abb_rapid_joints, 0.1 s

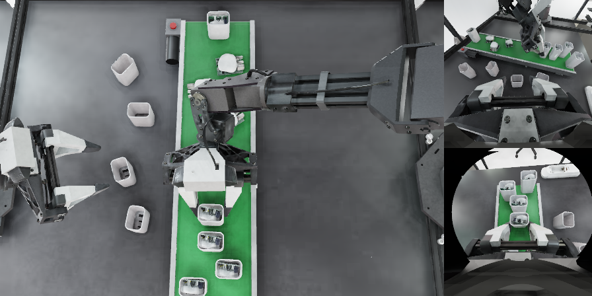R joints -13 39 -8 -136 -77 62, -49 7 63, -70 -1 -71, 1 100 -1, 42. L joints -19 -25 80 -61 -34 34, 17 197 104, 23 -82 -52, -96 -29 3, 63. Camera -155 -24 817, 28 2 -96, 0 -100 -2
T_ROB_R: MoveAbsJ [-13.0,38.5,-7.9,-135.8,-77.4,62.5], vmax, fine, tool0;
T_ROB_R: g_MoveTo 42.0;
T_ROB_L: MoveAbsJ [-19.2,-25.2,79.6,-61.2,-34.0,34.4], vmax, fine, tool0;
T_ROB_L: g_MoveTo 62.5;

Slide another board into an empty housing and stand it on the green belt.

T_ROB_R: MoveAbsJ [-12.9,38.1,-7.8,-135.7,-77.4,62.2], vmax, fine, tool0;
T_ROB_R: g_MoveTo 0.0;
T_ROB_L: MoveAbsJ [-19.5,-24.7,79.7,-61.1,-34.1,34.3], vmax, fine, tool0;
T_ROB_L: g_MoveTo 62.9;
